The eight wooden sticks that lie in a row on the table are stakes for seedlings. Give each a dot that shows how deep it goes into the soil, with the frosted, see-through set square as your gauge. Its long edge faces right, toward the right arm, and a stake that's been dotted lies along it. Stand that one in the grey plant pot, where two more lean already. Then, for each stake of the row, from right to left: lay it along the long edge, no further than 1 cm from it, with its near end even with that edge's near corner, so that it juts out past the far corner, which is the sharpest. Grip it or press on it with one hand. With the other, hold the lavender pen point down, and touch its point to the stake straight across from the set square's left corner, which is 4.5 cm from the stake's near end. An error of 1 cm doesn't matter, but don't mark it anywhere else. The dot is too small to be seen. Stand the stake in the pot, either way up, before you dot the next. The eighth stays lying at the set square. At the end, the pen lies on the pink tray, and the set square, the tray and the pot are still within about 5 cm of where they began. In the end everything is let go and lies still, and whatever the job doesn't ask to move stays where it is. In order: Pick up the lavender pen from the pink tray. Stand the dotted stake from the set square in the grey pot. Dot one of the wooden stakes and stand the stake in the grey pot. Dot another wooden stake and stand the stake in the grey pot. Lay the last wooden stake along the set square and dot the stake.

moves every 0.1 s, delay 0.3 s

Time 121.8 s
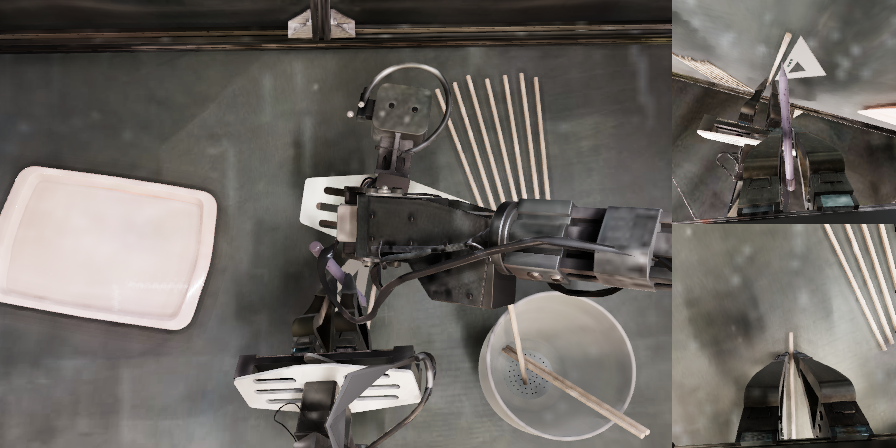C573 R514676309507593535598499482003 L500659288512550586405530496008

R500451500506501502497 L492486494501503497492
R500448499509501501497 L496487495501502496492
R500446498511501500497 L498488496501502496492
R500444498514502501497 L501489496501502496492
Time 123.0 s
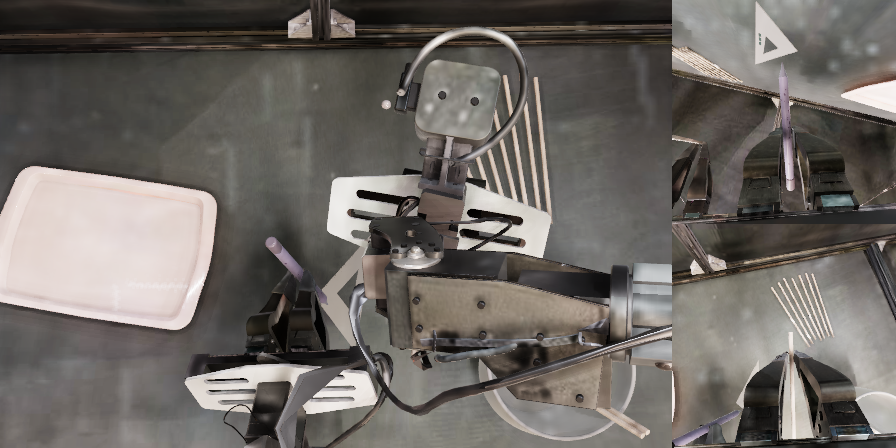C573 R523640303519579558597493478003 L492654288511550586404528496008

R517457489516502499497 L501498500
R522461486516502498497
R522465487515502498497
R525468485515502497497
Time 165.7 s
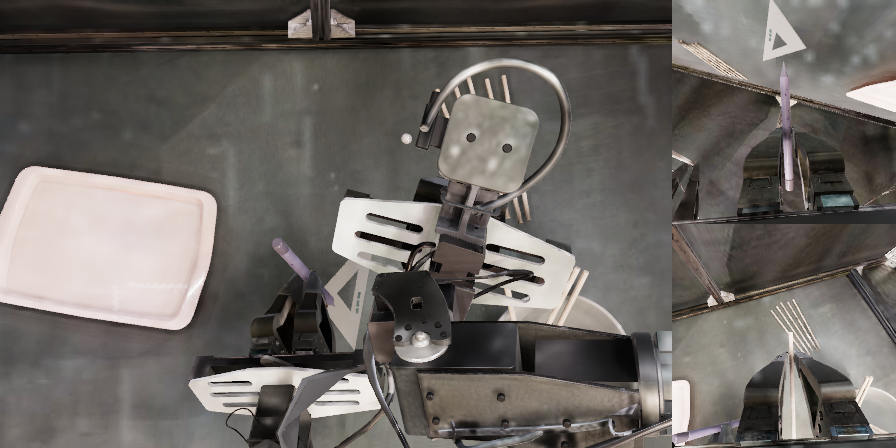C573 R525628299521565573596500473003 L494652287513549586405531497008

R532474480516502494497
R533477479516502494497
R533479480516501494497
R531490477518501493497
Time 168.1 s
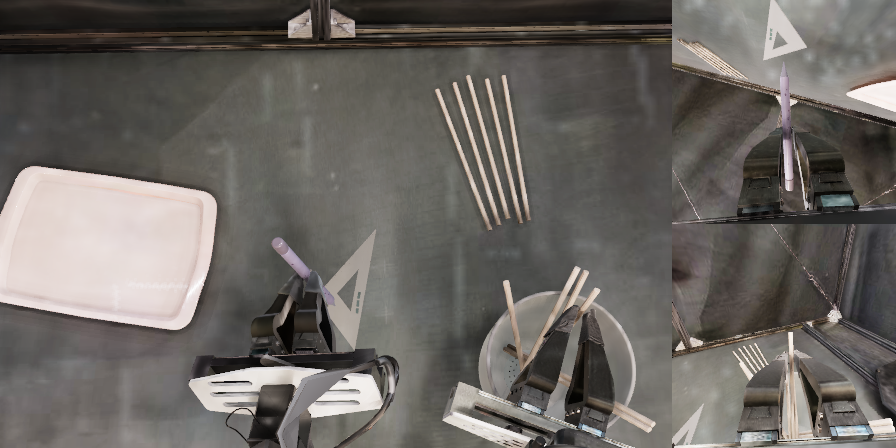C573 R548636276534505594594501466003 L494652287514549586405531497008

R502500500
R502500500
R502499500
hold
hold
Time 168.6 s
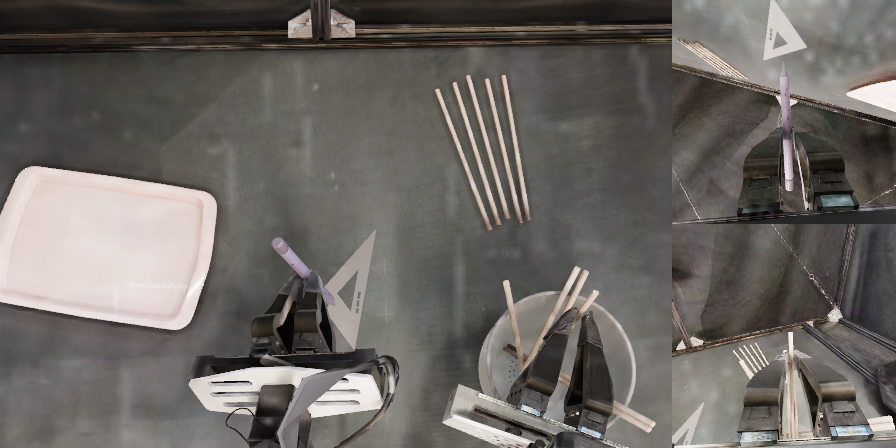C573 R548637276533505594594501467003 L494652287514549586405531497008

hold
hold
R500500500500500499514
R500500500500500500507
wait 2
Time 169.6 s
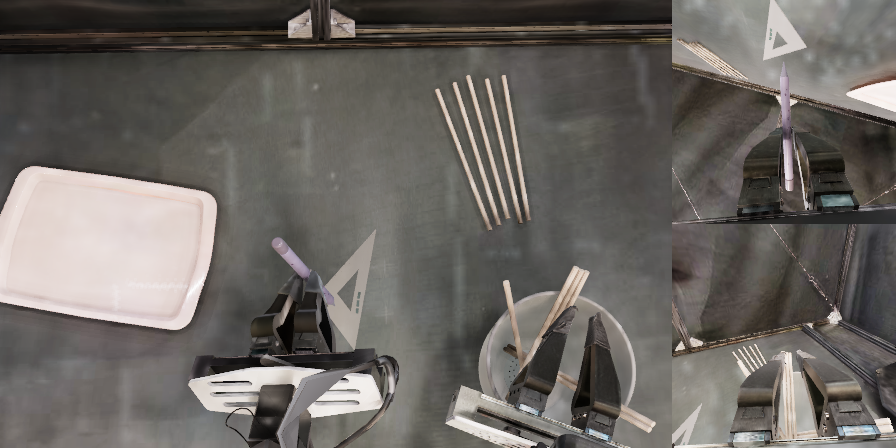C573 R549636276533504594594500467010 L494652287514549586405531497008

R500492512492496502500
R500485520486494504500
R500481525483492506500
R501483530482492506500
R501485532481492506500
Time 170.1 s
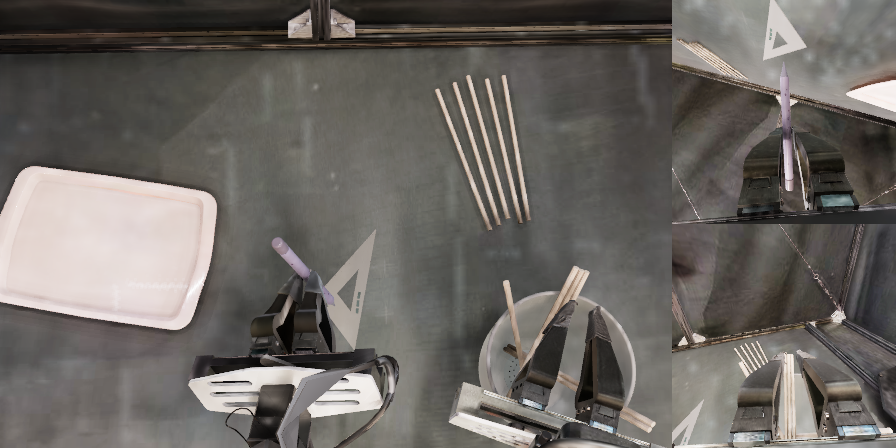C573 R548636277530507595595498470010 L494652287513549586405531497008

R501491534480493506500
R501496535480493506500
R501504537480493505500
R501511538480494505500
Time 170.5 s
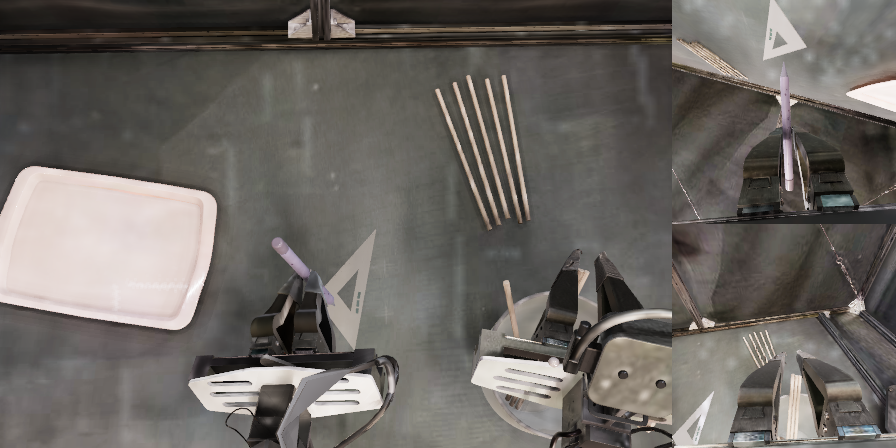C573 R548630287518532593598497482010 L494652287513549586405531497008

R500517538481495504500
R501520537482496503500
R500517528486497503500
R500518528486498503500
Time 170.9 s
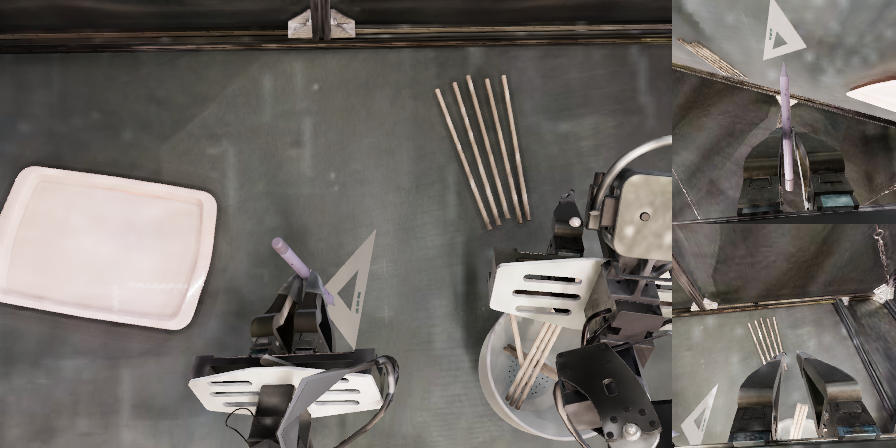C573 R549632300509555583600497492010 L494652287513549586405531497008

R499520530485497503500
R500516529487498503500
R499516531487498504500
R495518532485497504500
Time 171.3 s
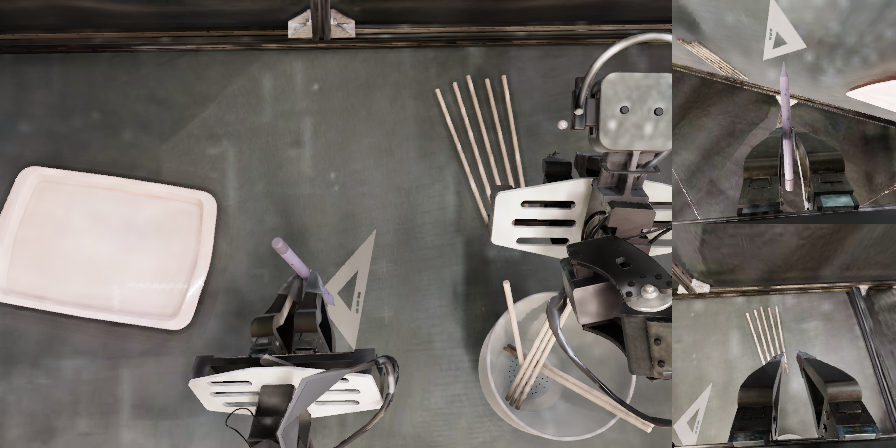C573 R549640310504570572600496497010 L494652287514549586405531497008

R494514530487498504500
R495516531488499504500
R494519532488498504500
R494520533488499505500
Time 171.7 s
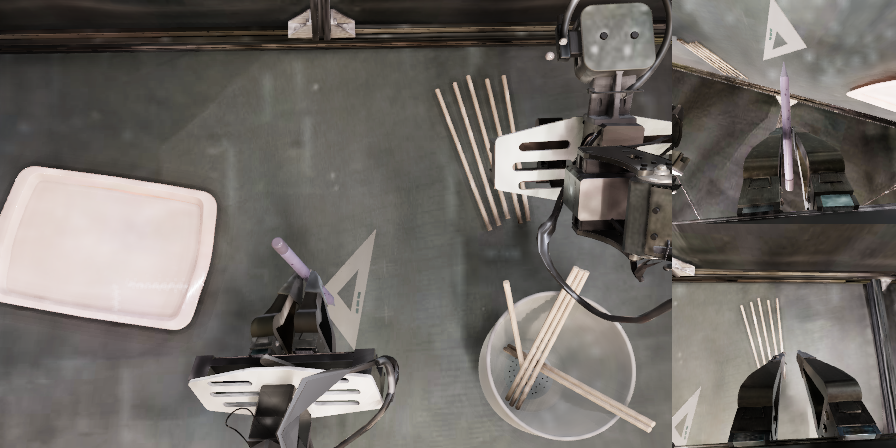C573 R551648319502581558600496503010 L494652287514549586405531497008

R494523533491500505500
R493526531493500504500
R492526530494500504500
R493514522497501504500
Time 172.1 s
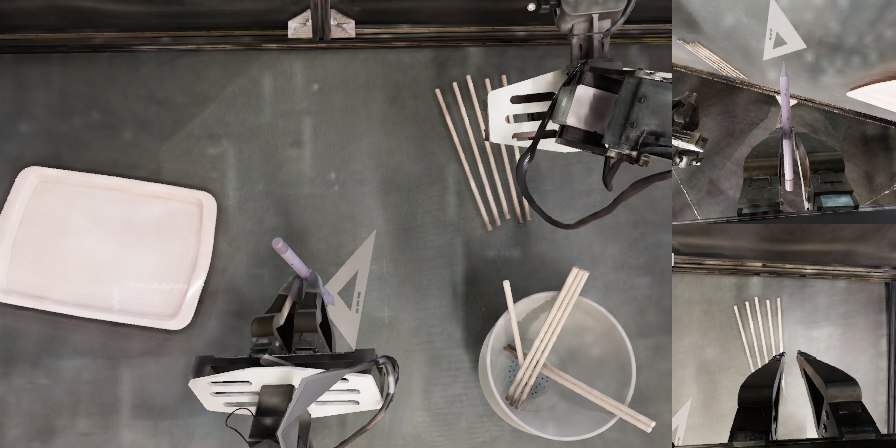C573 R551656328500590544600497507010 L494652287514549586405531497008

R493512520499501504500
R492512519501501504500
R493514518501501504500
R494511518501501503500
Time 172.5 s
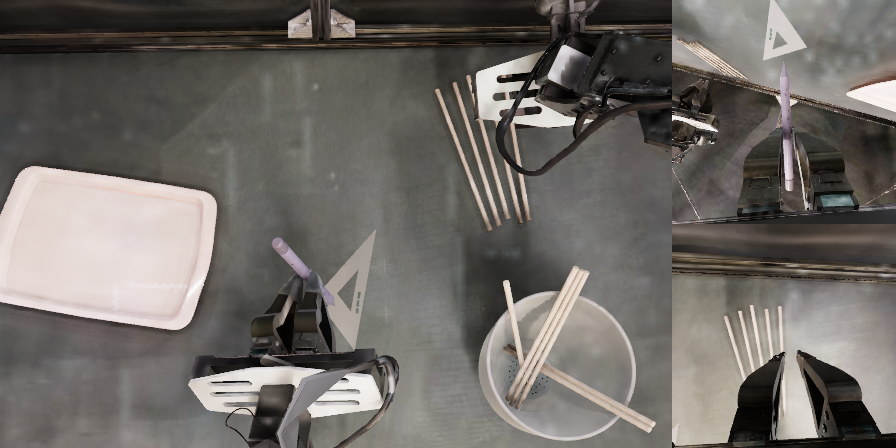C573 R551666335500593536600498508010 L494652287514549586405531497008

R494508517501501503500
R494504516501501503500
R495502514502501503500
R495501513502501503500
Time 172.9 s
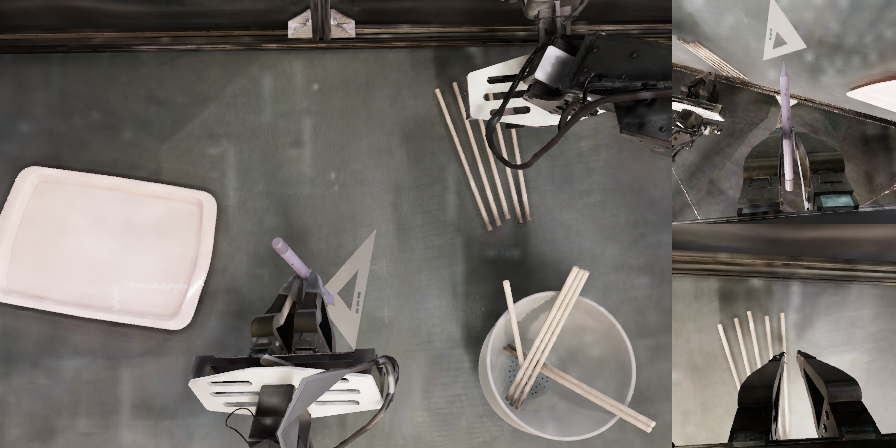C573 R550673338499594535600498507010 L494652287514549586405531497008

R494500513502500503500
R495502511502501503500
R496505511502501503500
R497505509501501503500
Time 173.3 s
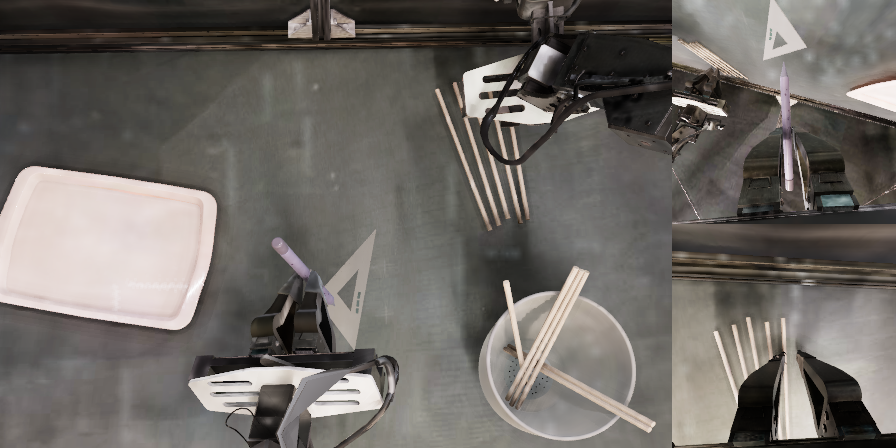C573 R550676339499594534600498508010 L494652287514549586405531497008

R498504507
R500504506
R500504506
R500503506
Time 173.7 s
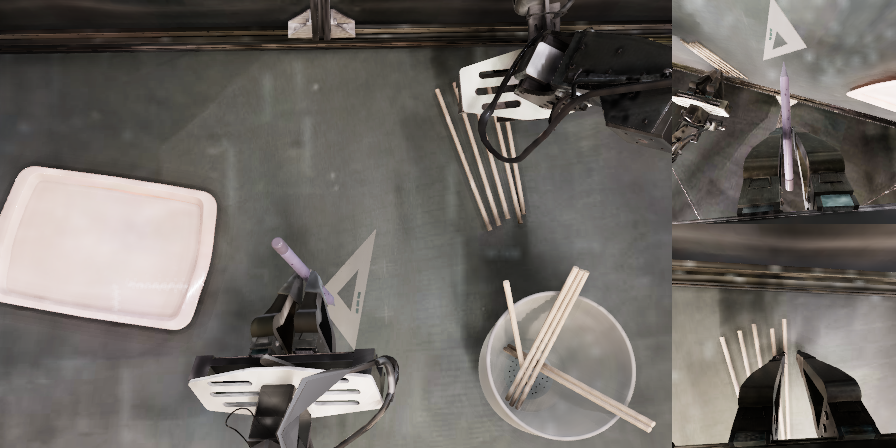C573 R548676341497593536600500509009 L494652287514549586405531497008

R500504505
R500503506
R500503506
R500503506
R500503506
R500503506
R501503505
R500503506
R500503506
R500503506
R500498503
R501493499
R501490500
R500487500
R497488505
R494491509502499502500
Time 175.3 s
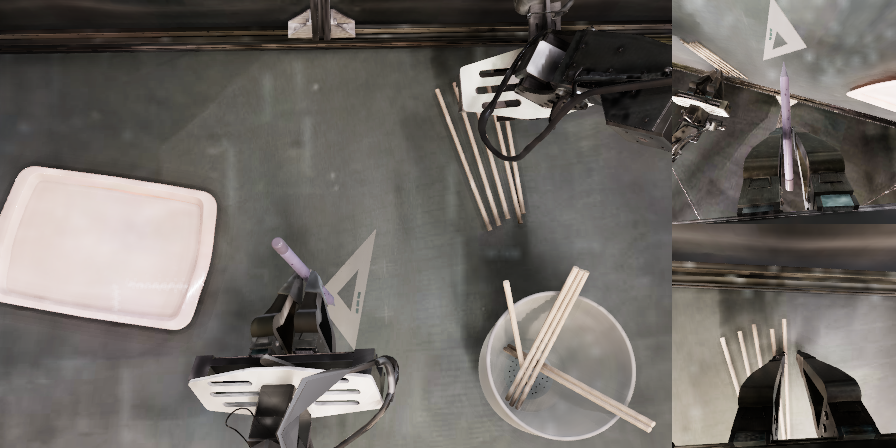C573 R549675341497593536600500508009 L494652287514549586405531497008

R492493512503499503500
R491494514503499503500
R492494513502499503500
R493494511502500503500
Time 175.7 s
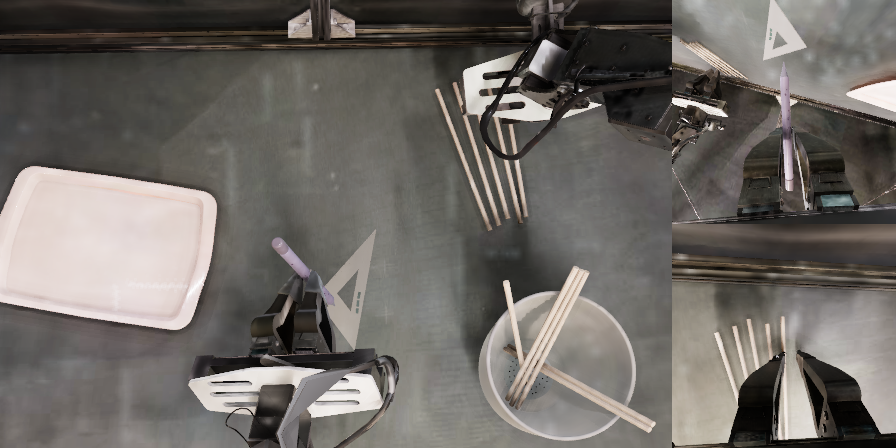C573 R550675340499594534600498508009 L494652287514549586405531497008

R495493510502501503500
R495493510502501503500
R495493510502501503500
R495493510502501503500
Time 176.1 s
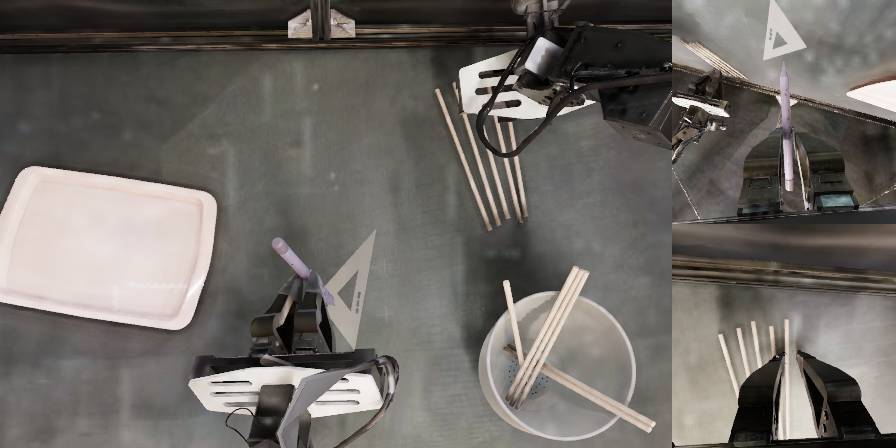C573 R549675340498594534599498510009 L494652287514549586405531497008

R497494508502501503500
R498496505
R498498502
R498497502
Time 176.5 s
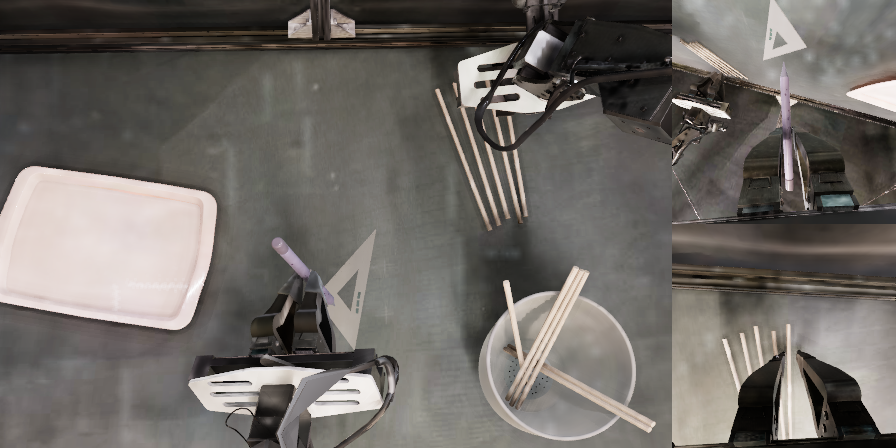C573 R548674342497594535600500509009 L494652287514549586405531497008

R499498501
hold
hold
hold
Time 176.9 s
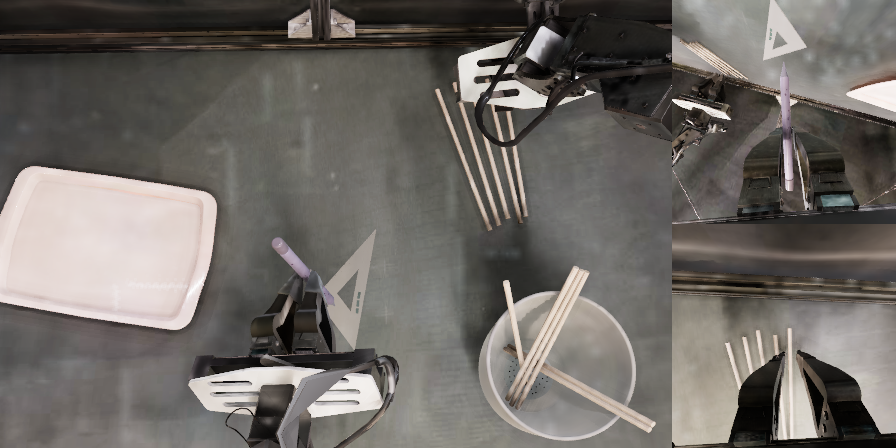C573 R547674343496593536600501509009 L494652287514549586405531497008

R501501501
R502503502
R502506501
R503509500
R502512499
R503511498
R504509497
R504507497
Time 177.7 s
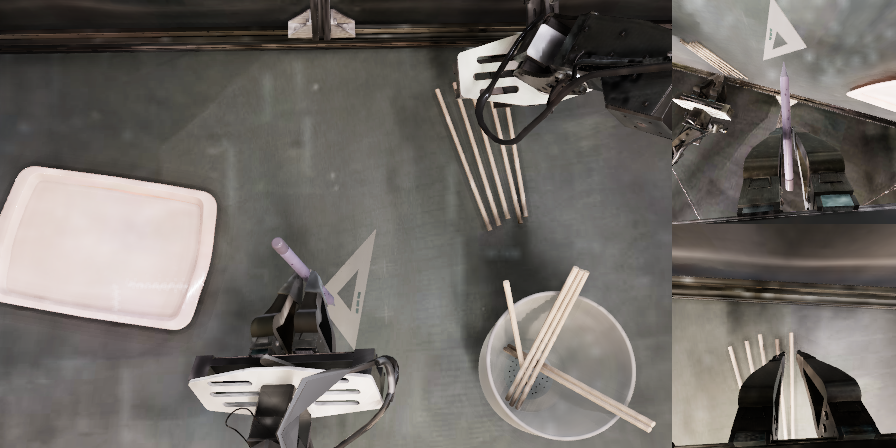C573 R547674344494593537599502510009 L494652287514549586405531497008

R504507497
R504507497
R504506497
R503504498
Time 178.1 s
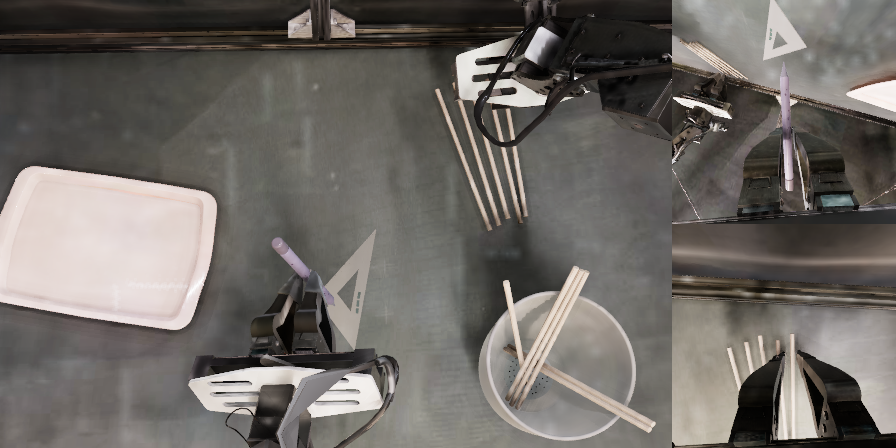C573 R547675344494593537599502510009 L494652287514549586405531497008

R503503497
R501502498
hold
hold
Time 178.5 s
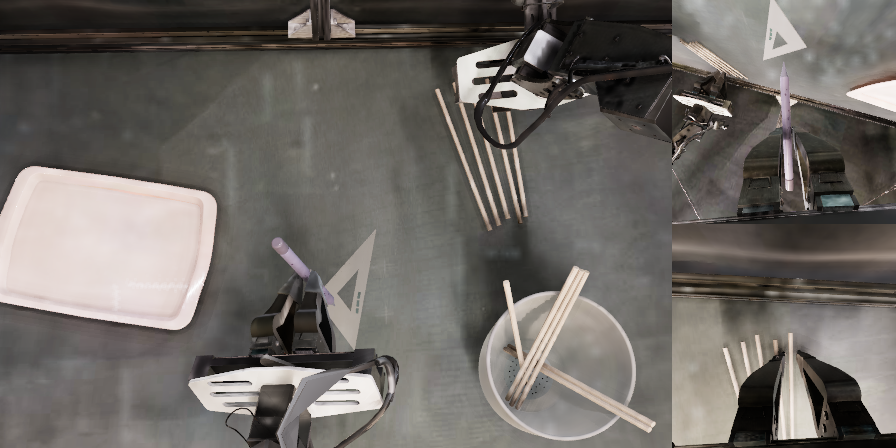C573 R547676344495593536600501510009 L494652287514549586405531497008

hold
R501500499500501499490
R500501499500501499490
hold
hold
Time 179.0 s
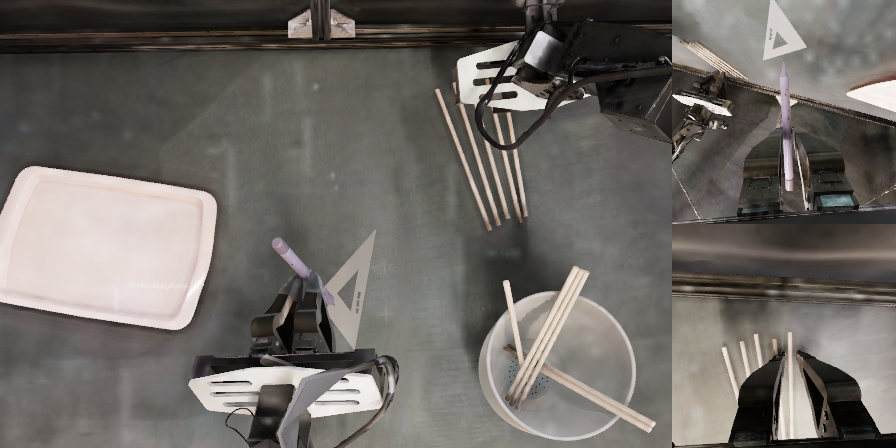C573 R548677344495593536600501509006 L494652287514549586405531497008

R498490497
R496480495
R485478486500503501497
R473477479502504502497
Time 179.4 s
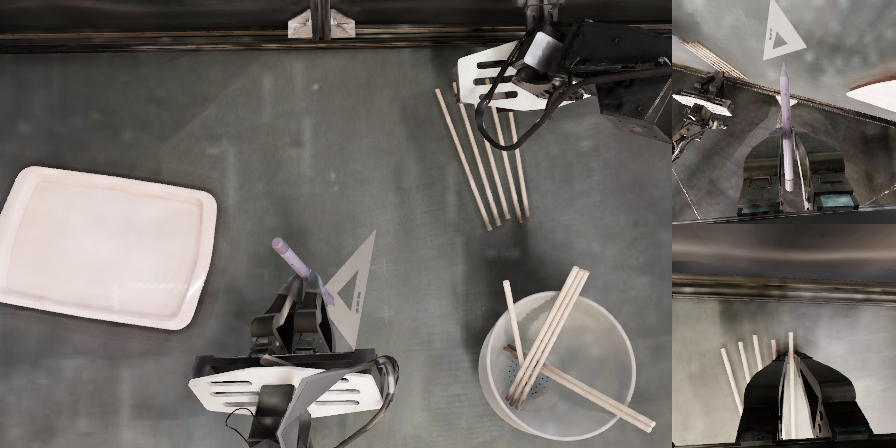C573 R548676344496593536600501508003 L494652287514549586405531497008

R469480479503504503497
R467481479503504503497
R467484478503505503497
R468485478503505503497
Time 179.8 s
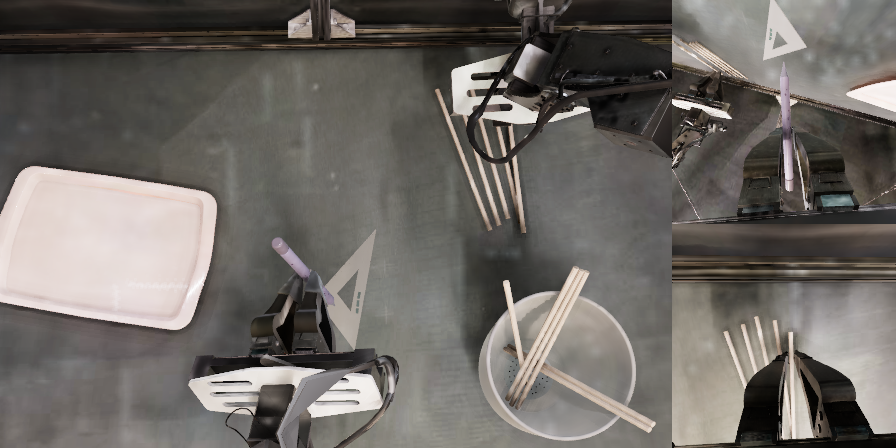C573 R547674338501594534600498503003 L494652287514549586405531497008

R465488475503504502497 L502501501
R465489474503505502497 L504502501
R467492474502505501497 L506503501
R467492474502505501497 L509505501
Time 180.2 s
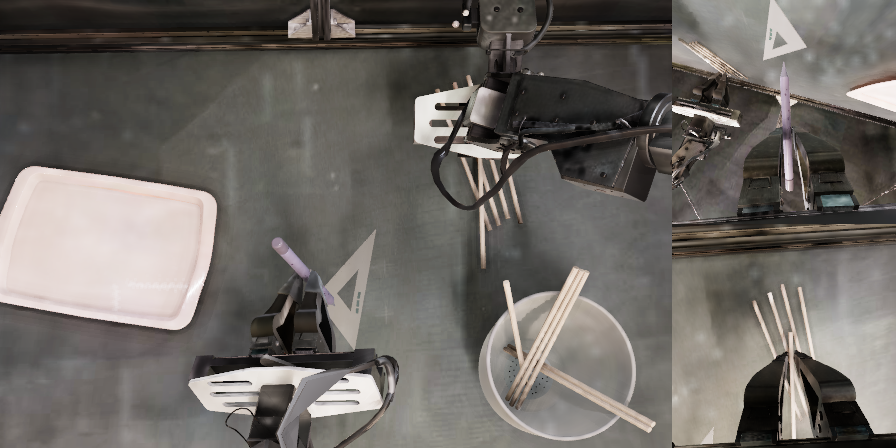C573 R537672328502594534600499496003 L494652287514549586405531497008

R468493474502505502497 L510507502
R470492477502505502497 L510506502
R476493483502503502497 L508505502
R479497490501502502497 L508505502
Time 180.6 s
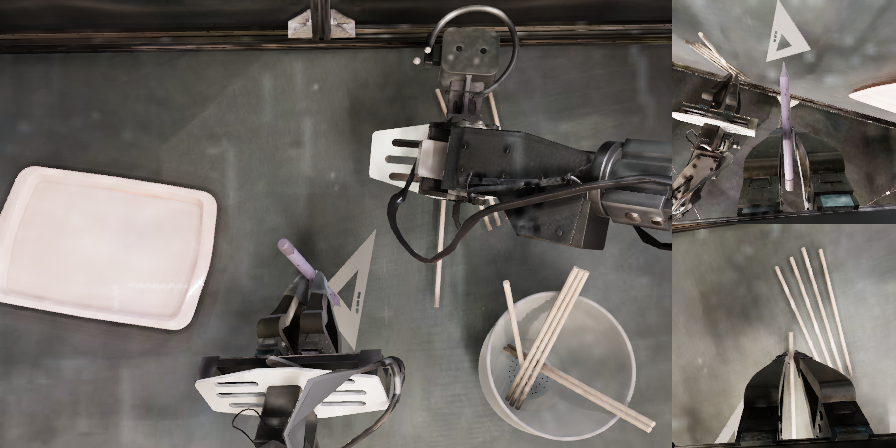C573 R528671317505593535599499488003 L495652287514549586405531497008

R481502493 L508506502
R482502495501501502497 L508505502
R484502495 L507505502
R485499496502501502497 L506504502
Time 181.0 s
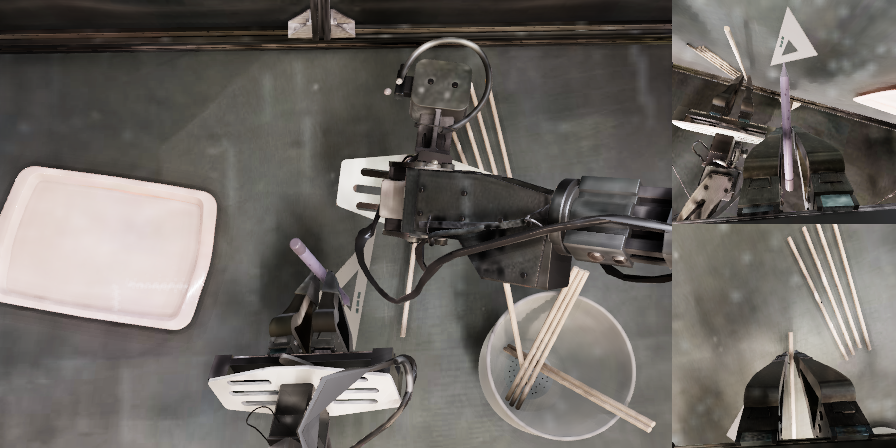C573 R522672311507593535599499484003 L497654288514549586405531497008

R486499497 L506503502
R487498498 L505503501
R487498498501500502497 L505503502
R486498497 L505504502
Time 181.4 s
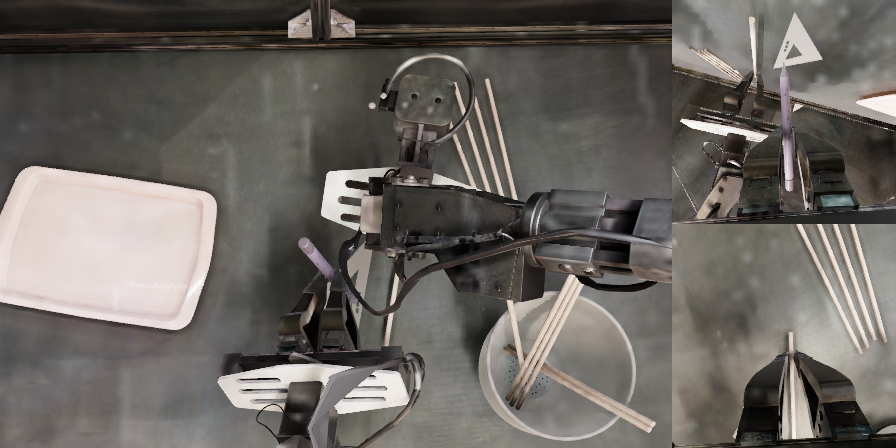C573 R519674309508593535598499482003 L499655288514549586405531497008

R489497498 L504503502
R491495499 L503503501
R491494500 L503502501
R492494500 L503501501
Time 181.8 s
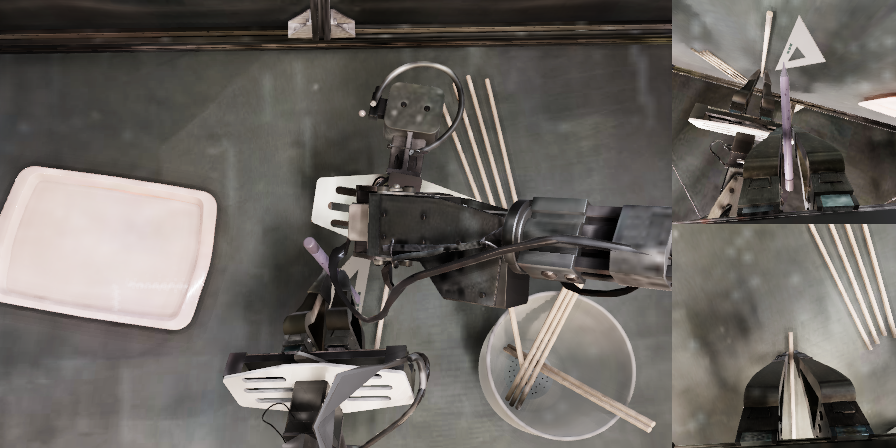C573 R517676309508593535598498481003 L500655288514549586405531497008

R493493500 L502502501
R494494500 L502502501
R495495500 L502502501
R497497501
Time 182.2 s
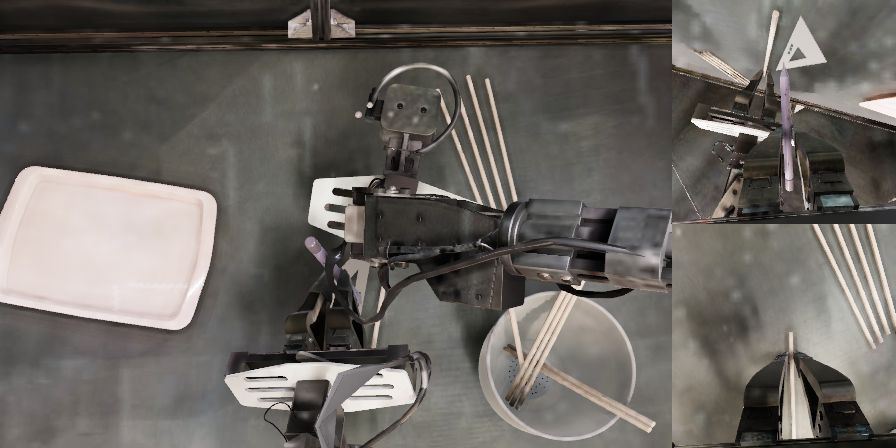C573 R516676308508593535598499481003 L500655288514549586405531497008

R499497501
R500498501
R499498501
R499498500
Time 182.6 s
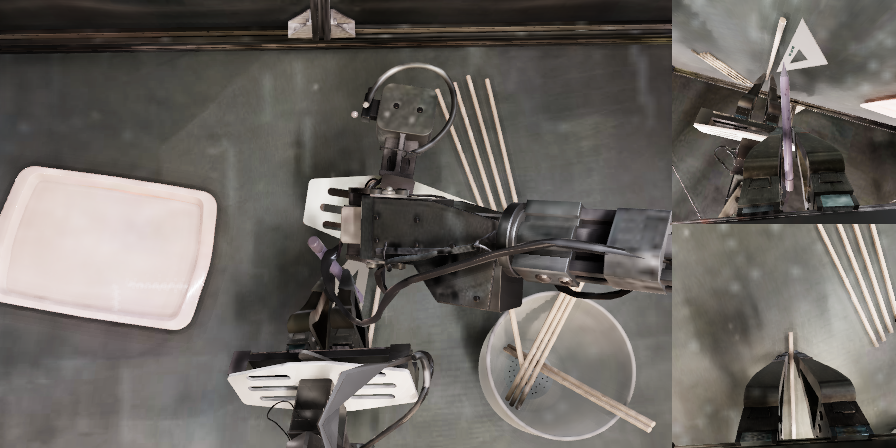C573 R515675308507593536598500482003 L501656289514549586405531497008

R499498500
hold
hold
hold
R499498500
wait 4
R499504501
R497506501
R498506501
R500509500 L502501499
R501511500 L504503499
R501511500 L504504499
R502511500 L503505499
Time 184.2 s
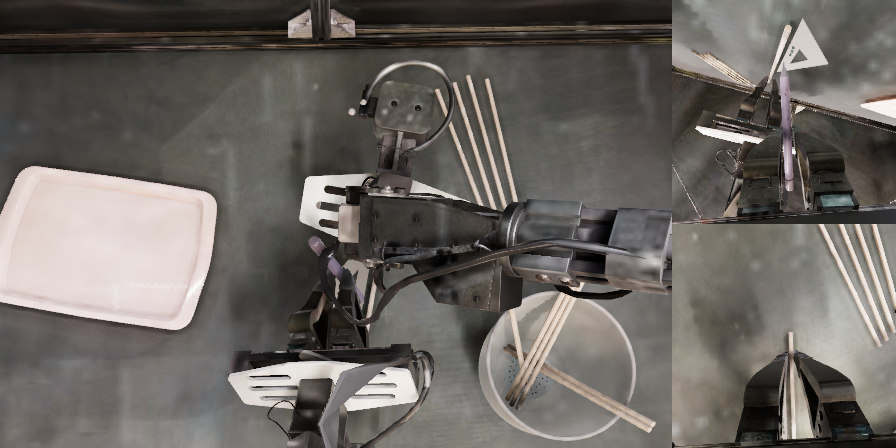C573 R513674308505593536598502482003 L501656289514549586405531497008

R502509500 L502506499
R502509500 L501505500
R502508499 L500503500
R501506499
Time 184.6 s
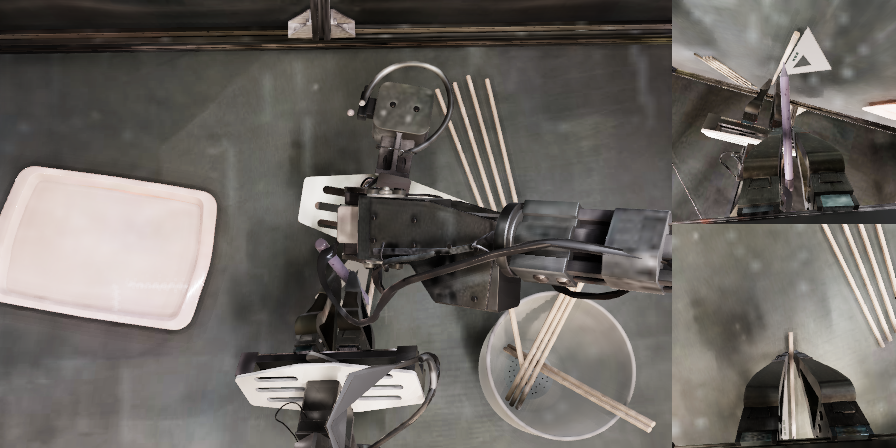C573 R513675309505593536598502482003 L502657288514549586405531498008

R501503500
R501502500
R501502500
R501502500
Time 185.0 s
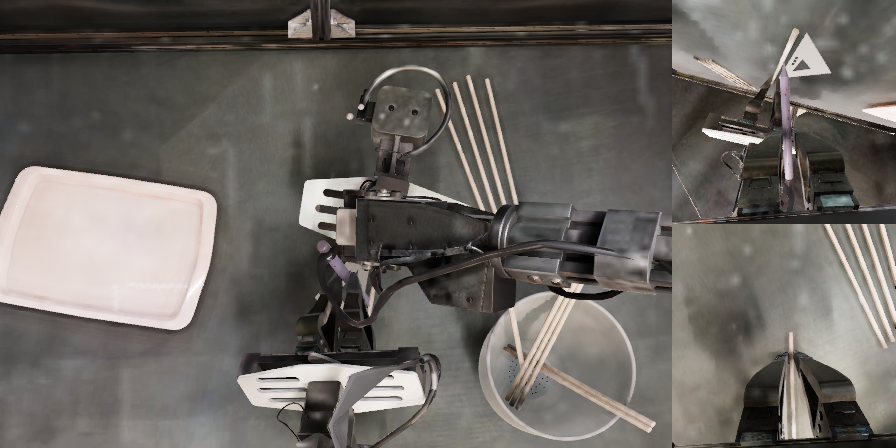C573 R513676308506593536598501482003 L502658288514549586405530498008

hold
R501502499
R501502499
hold
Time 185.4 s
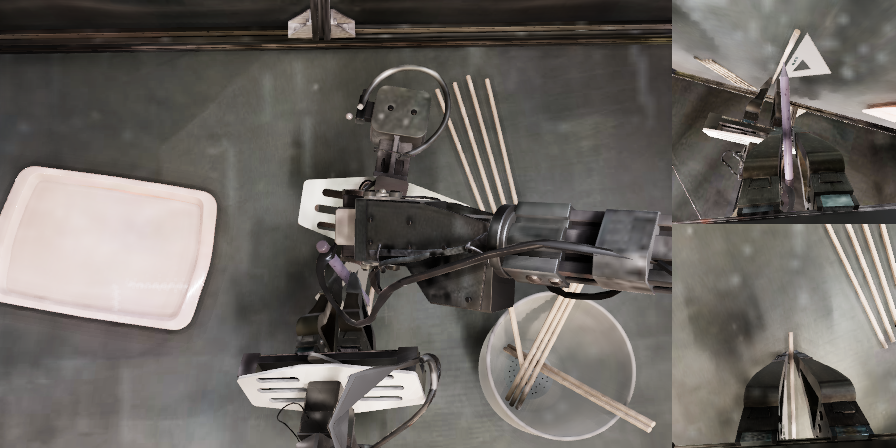C573 R513677308506593536598501482003 L502658288514549586405531497008

R501502499
hold
L500502500
R502502499 L499504500500500501492
L499503500
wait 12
R501501500 L500495500500500499492
R501500500 L502490500499500498492
R505489500 L496484499499500499492
R509478500 L489478499500500500492
R510465499501501500497 L486477498
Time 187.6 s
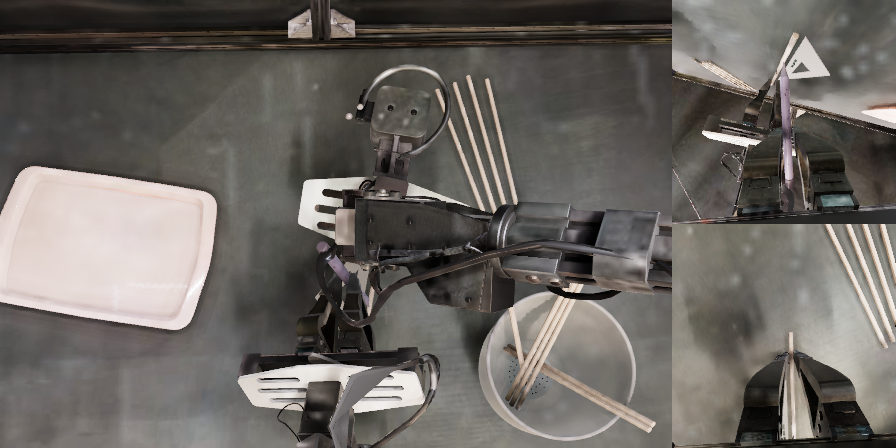C573 R513677309506593536598501482003 L502659288514549586405531498008

R507452500 L484480498
R504450499503500501497 L485483496500500497492
R504449497507501500497 L489486495500500497492
R501447495512500500497 L493488493500501497492
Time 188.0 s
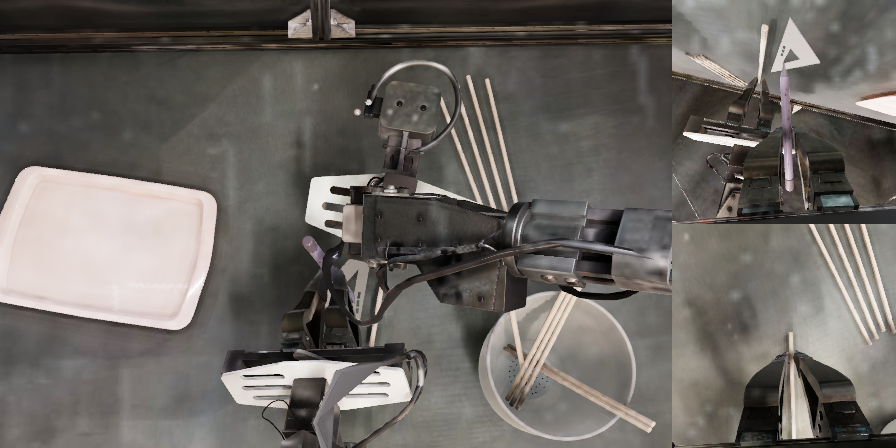C573 R515673308508593536598499481003 L499656289512550586404528497008

R500446494514500500497 L494490494500501497492
R500446495516501499497 L497490495500501497492
R502445495517502499497 L500490495500501496492
R502450496515501500497 L502490495500501497492
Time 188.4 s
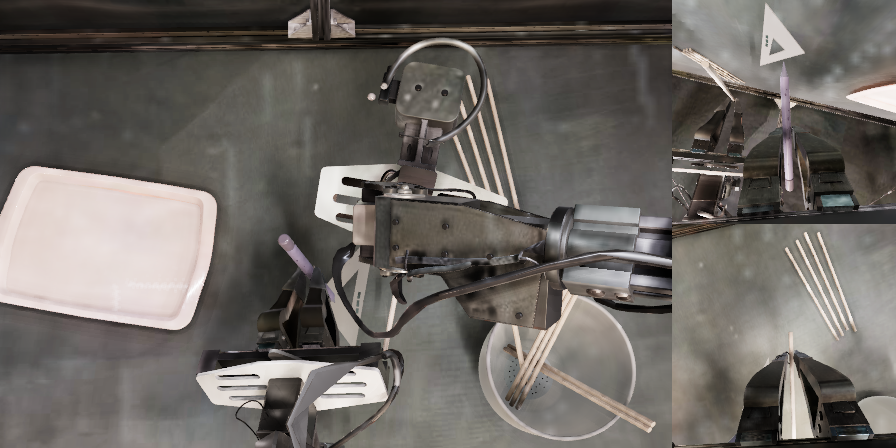C573 R519659306512590543598497479003 L494655289511550586404528497008

R505450494516501499497 L503490495500501497492
R508449492517502499497 L502490496
R508453492516502499497 L502490496
R511455490516501499497 L502492497
